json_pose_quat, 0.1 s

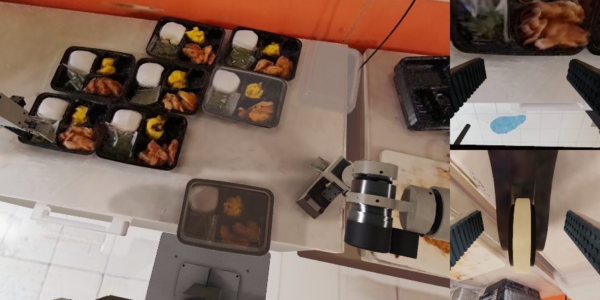R 407 -295 77, 21 -14 -97, 56 83 0, 75. L 384 451 128, 1 -1 -100, -1 -100 1, 76. Camera 192 -61 764, 35 7 -94, 17 -98 -1
{"right": {"position": [0.407, -0.295, 0.077], "rotation": [0.124, 0.293, 0.947, -0.038], "gripper": 0.075}, "left": {"position": [0.384, 0.451, 0.128], "rotation": [0.003, 1.000, -0.005, 0.005], "gripper": 0.076}}

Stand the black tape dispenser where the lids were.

{"right": {"position": [0.407, -0.295, 0.064]}}
